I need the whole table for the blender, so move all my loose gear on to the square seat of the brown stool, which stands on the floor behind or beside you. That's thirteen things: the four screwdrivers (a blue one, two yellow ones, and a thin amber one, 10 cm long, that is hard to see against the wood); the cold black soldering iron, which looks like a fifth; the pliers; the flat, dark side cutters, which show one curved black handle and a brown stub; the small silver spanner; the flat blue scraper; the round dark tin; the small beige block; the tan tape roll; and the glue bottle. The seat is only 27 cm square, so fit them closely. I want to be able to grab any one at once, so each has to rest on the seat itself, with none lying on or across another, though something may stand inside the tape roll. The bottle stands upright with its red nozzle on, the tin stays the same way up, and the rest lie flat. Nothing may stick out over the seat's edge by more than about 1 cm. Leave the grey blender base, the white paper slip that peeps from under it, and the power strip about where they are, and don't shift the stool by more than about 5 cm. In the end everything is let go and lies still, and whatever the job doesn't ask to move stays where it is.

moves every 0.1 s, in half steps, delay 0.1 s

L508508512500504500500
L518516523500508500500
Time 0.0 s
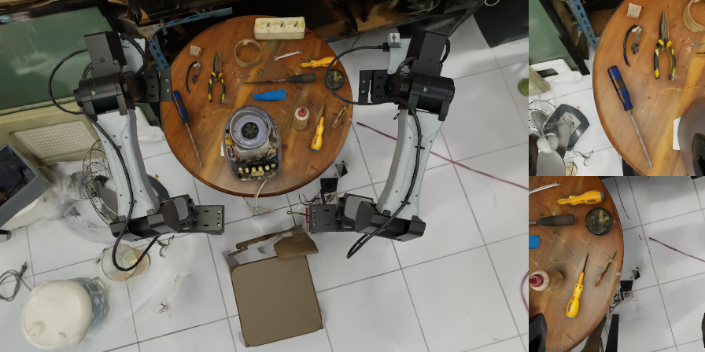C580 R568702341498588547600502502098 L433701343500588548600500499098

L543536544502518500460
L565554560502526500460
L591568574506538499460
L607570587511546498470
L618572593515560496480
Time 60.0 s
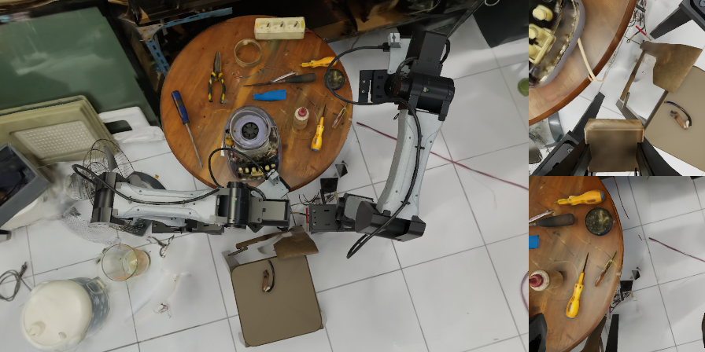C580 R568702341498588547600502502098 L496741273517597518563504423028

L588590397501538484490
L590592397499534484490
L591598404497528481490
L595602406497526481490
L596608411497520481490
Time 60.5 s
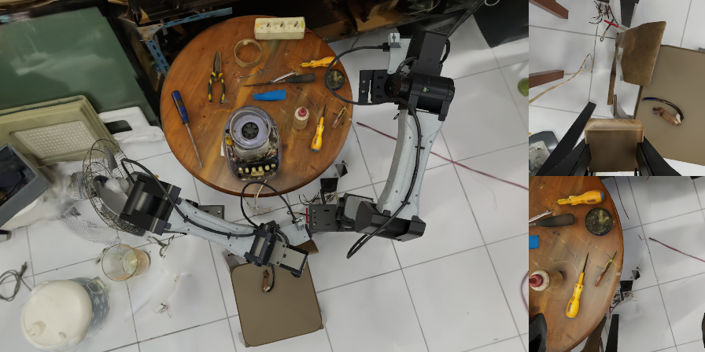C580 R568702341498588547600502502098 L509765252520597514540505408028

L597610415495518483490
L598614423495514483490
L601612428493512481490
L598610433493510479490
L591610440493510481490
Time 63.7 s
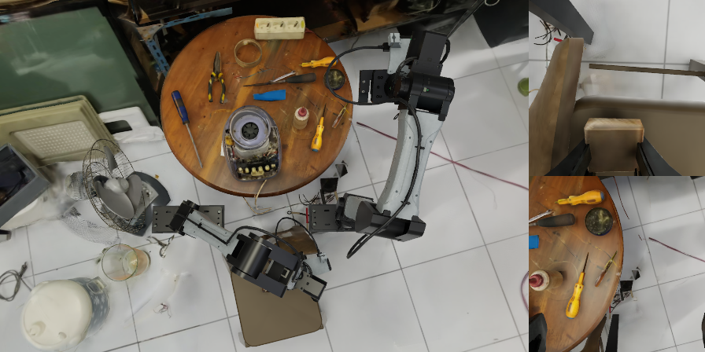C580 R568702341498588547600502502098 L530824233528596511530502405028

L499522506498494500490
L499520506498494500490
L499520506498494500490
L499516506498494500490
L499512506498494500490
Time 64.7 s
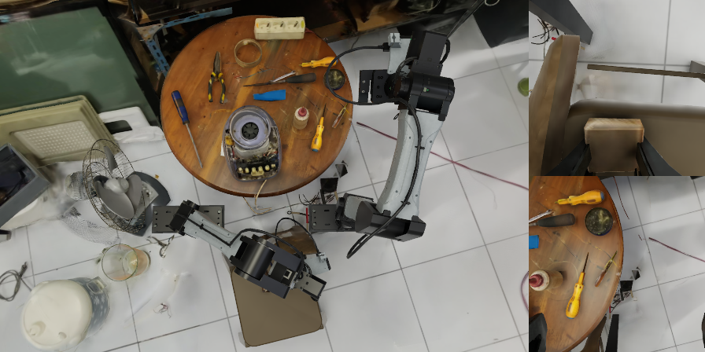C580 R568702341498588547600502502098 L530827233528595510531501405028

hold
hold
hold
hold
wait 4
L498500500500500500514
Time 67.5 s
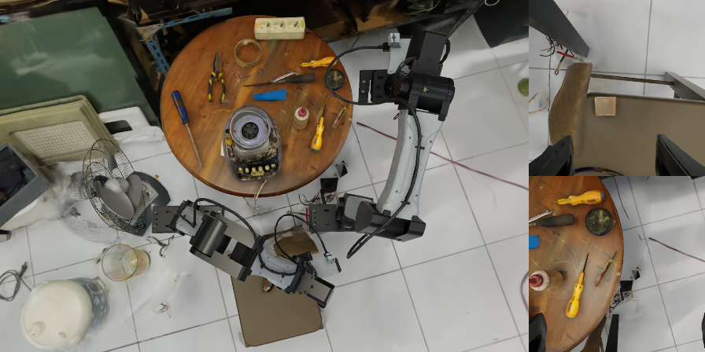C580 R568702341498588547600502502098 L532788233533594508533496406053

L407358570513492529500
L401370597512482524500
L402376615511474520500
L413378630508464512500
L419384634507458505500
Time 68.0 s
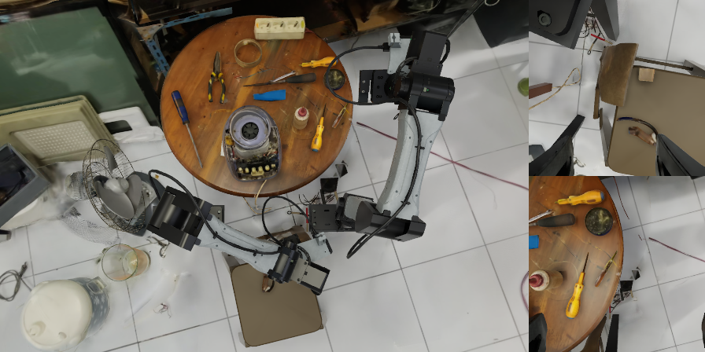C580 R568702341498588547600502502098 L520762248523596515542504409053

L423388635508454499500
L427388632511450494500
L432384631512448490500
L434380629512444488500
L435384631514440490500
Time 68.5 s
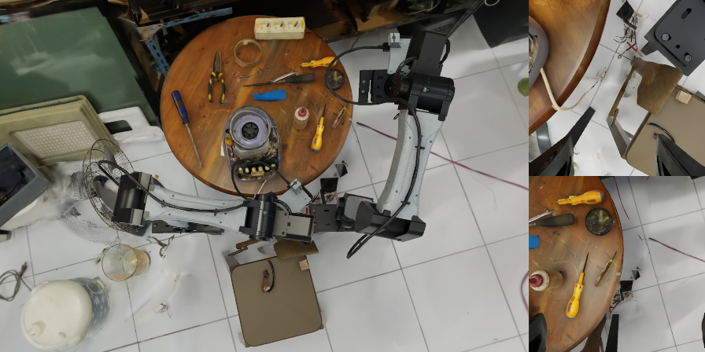C580 R568702341498588547600502502098 L508741274521595525571503429053

L434390629515438492500
L433396633517436495500
L433398635517436495500
L435412645517438495500
L438428650514440498500
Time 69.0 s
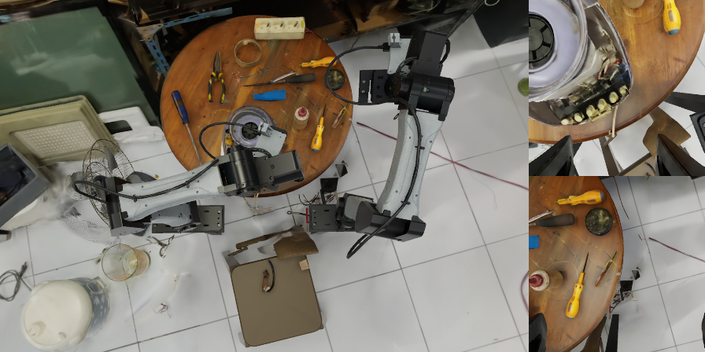C580 R568702341498588547600502502098 L499721302514591540595499469053

L442460655512450502500
L448478655510460504500
L452504654510474504500
L462518656510484502500
L467536651511498498500
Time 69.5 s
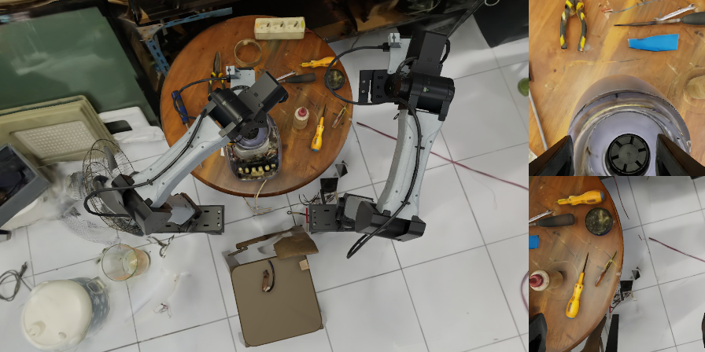C580 R568702341498588547600502502098 L486718335494589545600502508053

L471550649509506495500
L470564643509514495500
L472576641509520495500
L471584637509526495500
L469584637511528494500
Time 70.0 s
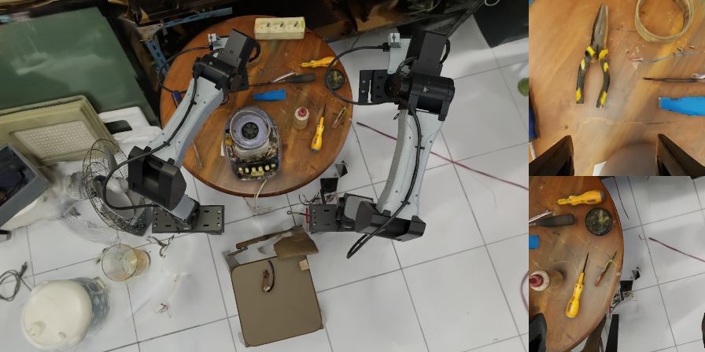C580 R568702341498588547600502502098 L474734362491590543599504513053

L468584631513530494500
L469582625515532494500
L478572606515530494500
L485560593515528494500
L497538568515524494500
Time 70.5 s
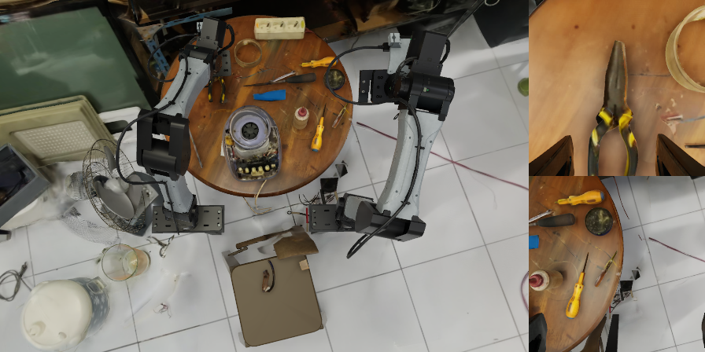C580 R568702341498588547600502502098 L463755382496590543600502504053

L504524551513520496500
L511504534513516496500
L512494524511512498500
L510490516509510497500
L508492513507508497500
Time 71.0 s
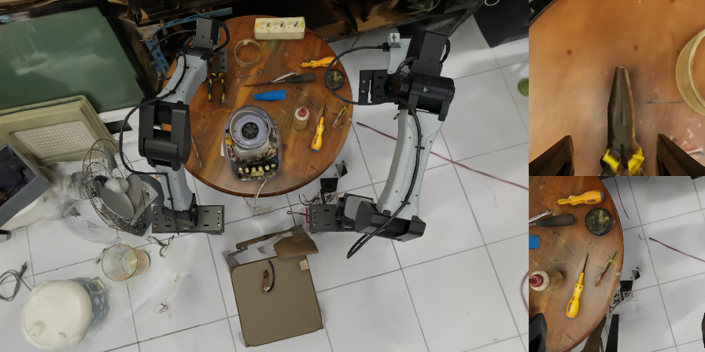C580 R568702341498588547600502502098 L462761389500589546600501497053

L506492511504508499500
L505492509504506499500
L503494509504504499500
L503494509
L501496504
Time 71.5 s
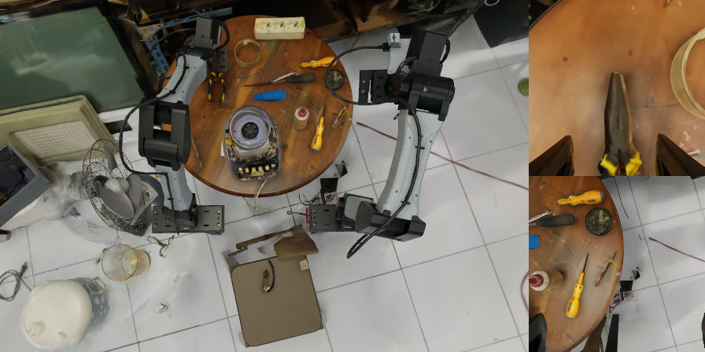C580 R568702341498588547600502502098 L463761390502588548600501495053

hold
hold
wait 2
L500508500
L500516500
L502530498
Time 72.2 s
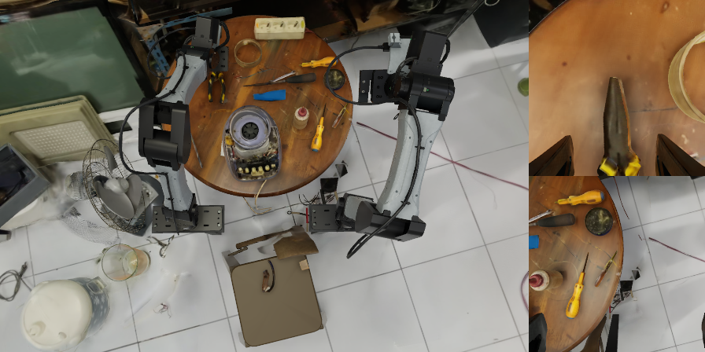C580 R568702341498588547600502502098 L463760390502587549600500494053

L505542497
L504548499
L506546501
L506536503
L508528503
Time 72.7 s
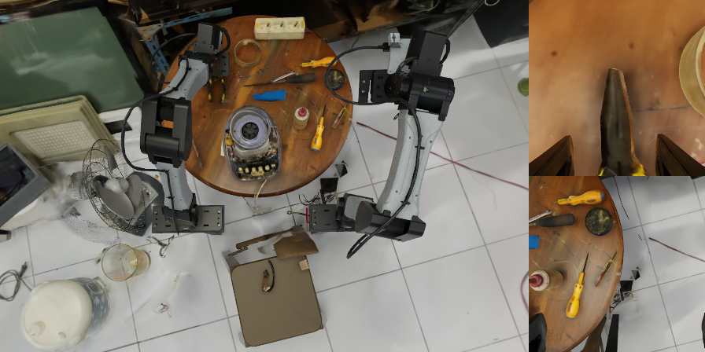C580 R568702341498588547600502502098 L463768390502588548600501494053

L506520503
L506518501
L504520501
L504524499
L504522499
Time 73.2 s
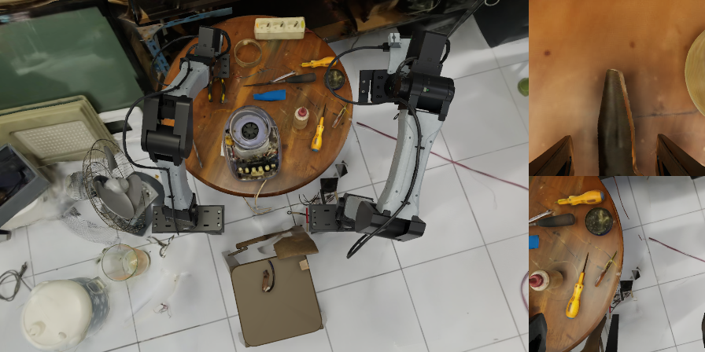C580 R568702341498588547600502502098 L463771390503587549600500494053

L505520497
L505516497
L505514497
L505512497
L503512496
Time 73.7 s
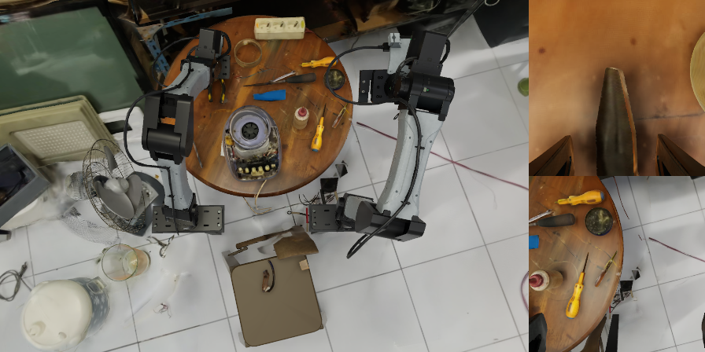C580 R568702341498588547600502502098 L463772391503587549600500494053

L503510496
L503510494
L503510494
L503506496
L504502499
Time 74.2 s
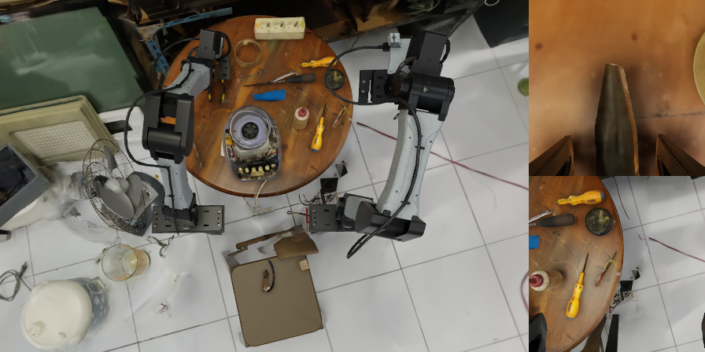C580 R568702341498588547600502502098 L463774390502587549600500494053

hold
hold
hold
hold
hold
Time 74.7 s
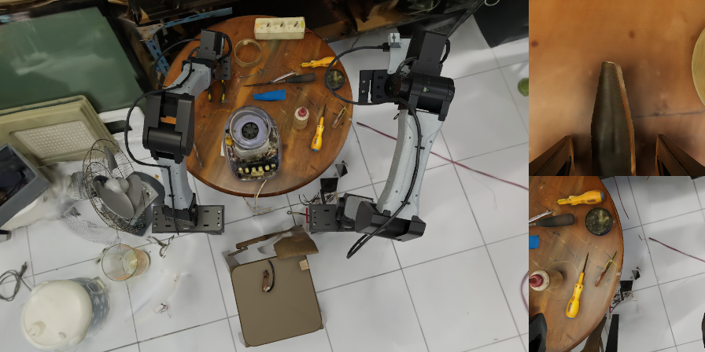C580 R568702341498588547600502502098 L463774390503587548600500494053

hold
L500498502500500500463
L500498502500500500463
L500498502500500500480
L498500500500500500484
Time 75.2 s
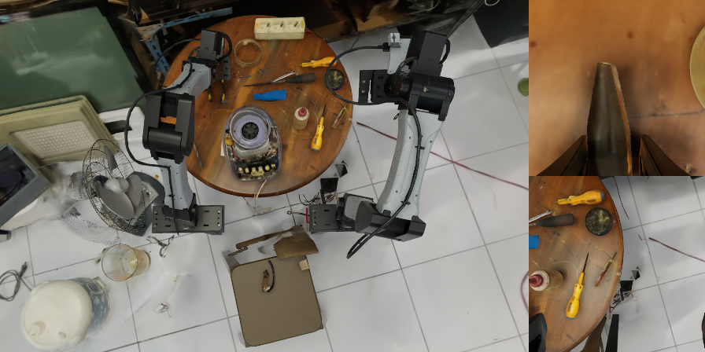C580 R568702341498588547600502502098 L464774390503587549600500494033

L498500500500500500484
L498500500500500500484
L498492502
L498484502
L498470502502500500490
L499456504504500501490
L497430493506506499490
L497404483508510499490
L495368457512522498490
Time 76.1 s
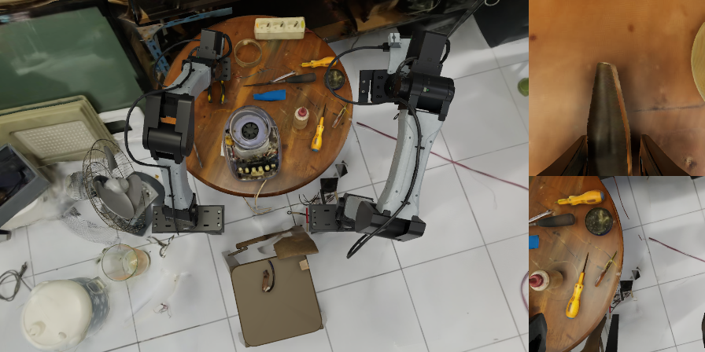C580 R568702341498588547600502502098 L463773388503589546600500494033

L495342434514532498490
L492336403512542500490
L487344384508548501490
L492362367504554503490
L497374358499558504490
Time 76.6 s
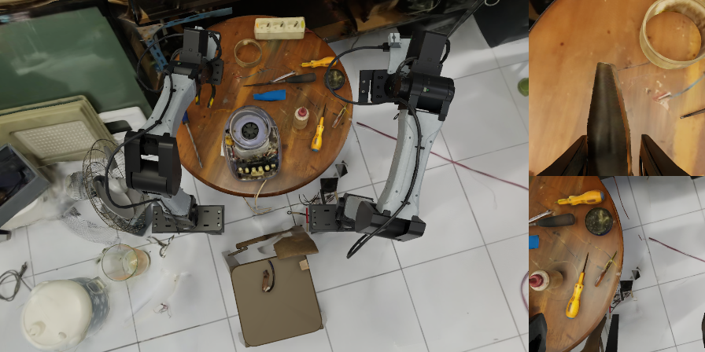C580 R568702341498588547600502502098 L462746374513585551597500475033

L507386349495562503490
L512390344495564503490
L523390340496566501490
L530388335500566500490
L545404325500570500490
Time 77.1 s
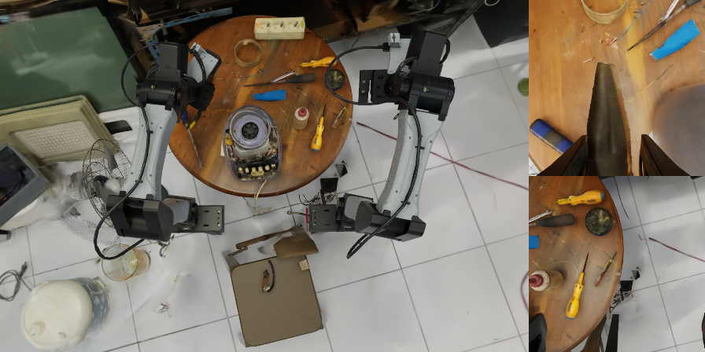C580 R568702341498588547600502502098 L463724348527586543583502444033

L557424317498574500490
L579456317496586499490
L587480320494590499490
L593508329494594499490
L596530340494596499490
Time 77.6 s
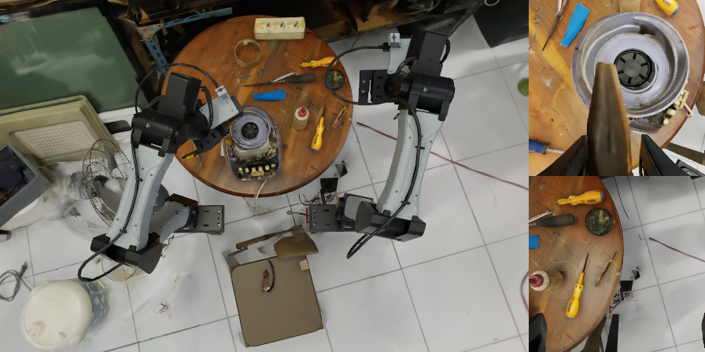C580 R568702341498588547600502502098 L477714316543587524545503411033

L588556348494592499490
L584566360496588497490
L577574369499582492490
L574574374502578488490
L565578377503572484490
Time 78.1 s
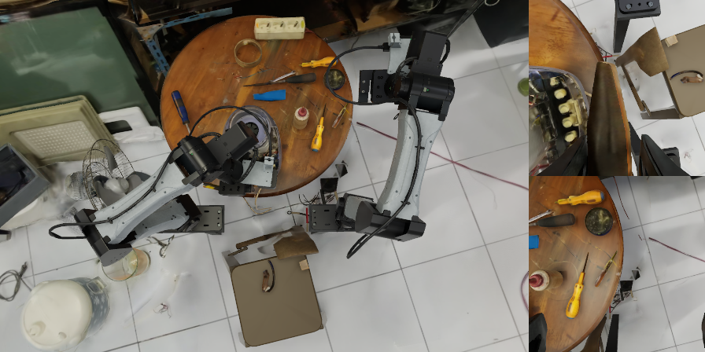C580 R568702341498588547600502502098 L493730285541590489483496402033

L559578376501568482490
L549584378499562482490
L544588380499558482490
L536594380497554481490
L532594380495552481490
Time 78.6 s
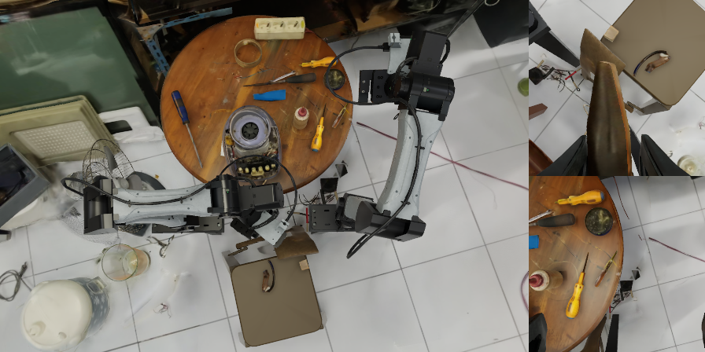C580 R568702341498588547600502502098 L498752258530591470437495422034

L524594380495550481490
L520594378493548479490
L512594378491546478490
L506594379489544478490
L501590383488542478490
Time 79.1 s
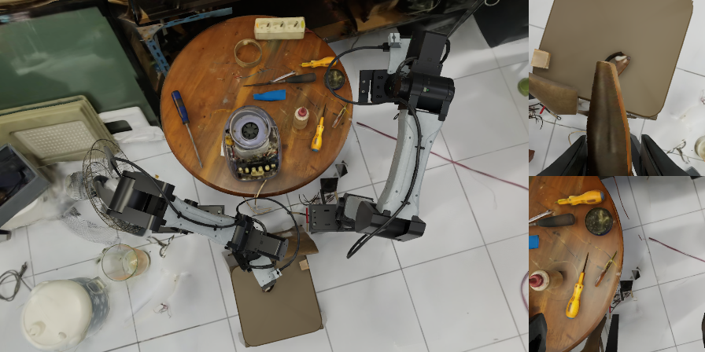C580 R568702341498588547600502502098 L493778235514591461413493452034

L499586384486540477490
L494580388484536477490
L490578391483536479490
L485574396483532481490
L484572402483530483490
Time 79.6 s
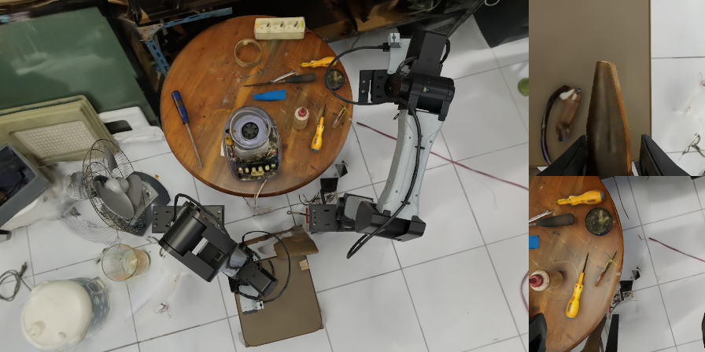C580 R568702341498588547600502502098 L483802217502591458402493480034

L493556410481524483490
L497546418480520485490
L505526436482514487490
L506518452486508489490
L509502469489504492490
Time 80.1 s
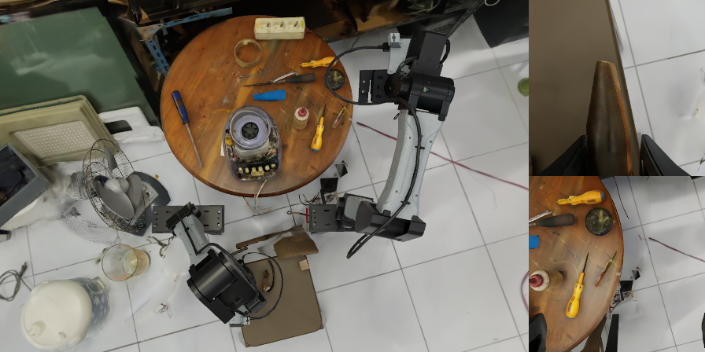C580 R568702341498588547600502502098 L478816206498589455400497497034

L510496479491502494490
L509492485492500497490
L508492487494500497490
L506494491
L504494490
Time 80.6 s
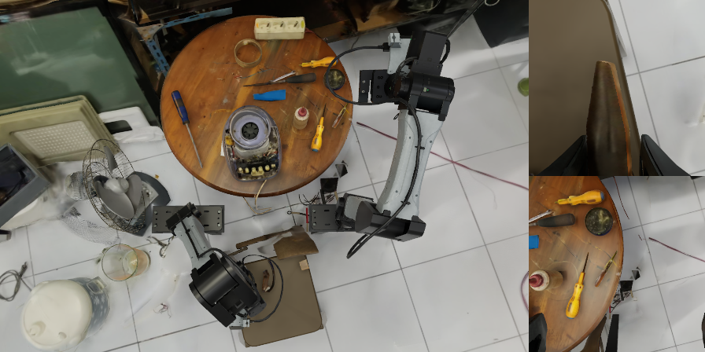C580 R568702341498588547600502502098 L478817203500588452400499498034

L503494492
L503496494
L501496494
L501496496
L500496498
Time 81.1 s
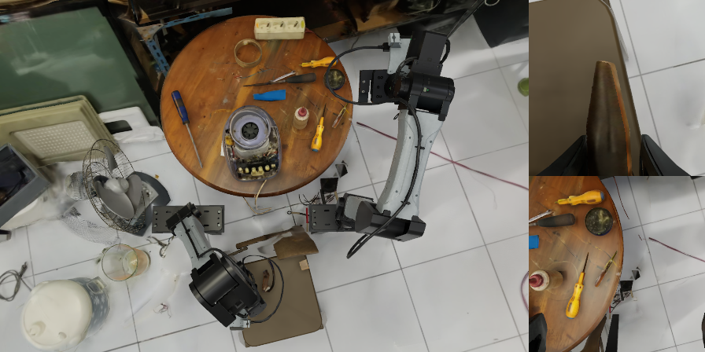C580 R568702341498588547600502502098 L479817203500587451400499498034

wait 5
L495514495
L491528490500504500490
L491536490
L490542496
L493536503
L495530503
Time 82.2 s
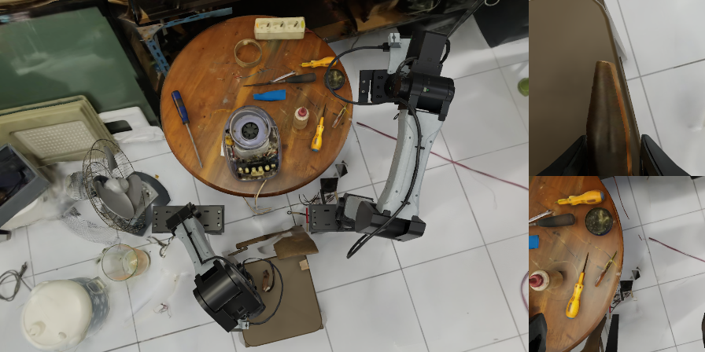C580 R568702341498588547600502502098 L478821201500587451400500500034

L498526502
L498524502
L498522502
L495522505
L495522505
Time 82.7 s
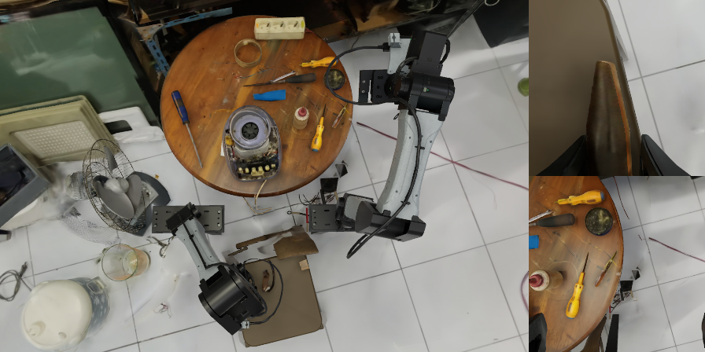C580 R568702341498588547600502502098 L478824200500587450400500500034

L493522507
L493522507
L493518507
L495514507
L495512507
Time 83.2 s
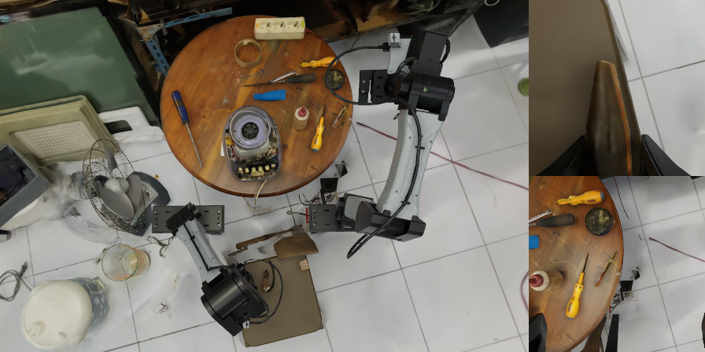C580 R568702341498588547600502502098 L478826200500587450400500500034

L494512509
L494510509
L495506505
L498502502
hold
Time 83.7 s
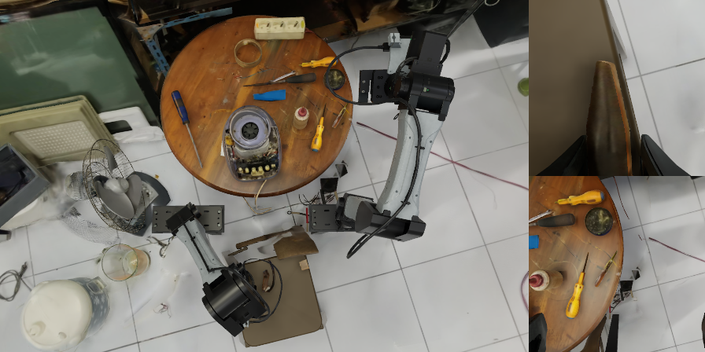C580 R568702341498588547600502502098 L478827201499587451400499500034

hold
L501502504
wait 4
L502500502500500500514
L502500500500500500509
L500500500500500500507
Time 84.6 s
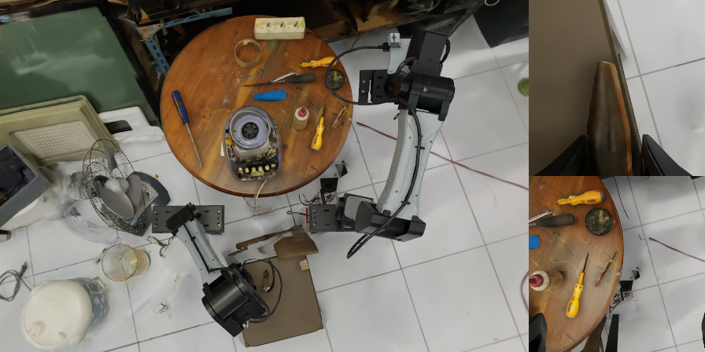C580 R568702341498588547600502502098 L477827201500587451400500500039

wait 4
L502494498500500500500
L505488495498500500500
L505478493
L506468489496502497500
L511448486495500495500
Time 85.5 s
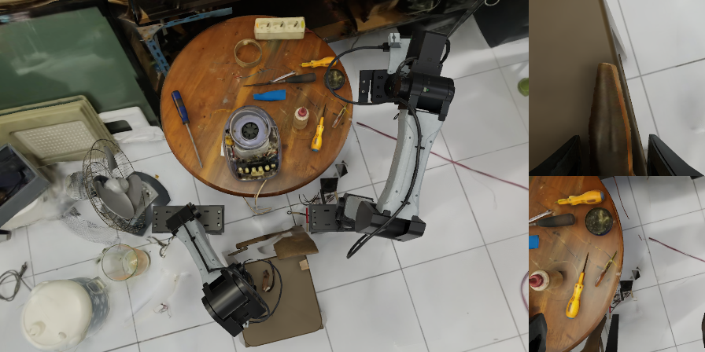C580 R568702341498588547600502502098 L478827201500587451400500500043

L513434484493500495500
L529420499497486495500
L542412515502472498500
L570404554510442502511
L591400586515418507511
